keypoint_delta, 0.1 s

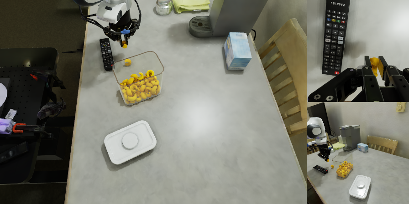R -117 613 578, -2 100 1, 92 1 40, 18. Camera 691, 0 89 45, 100 0 0

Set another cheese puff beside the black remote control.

R499528504504501495504500495
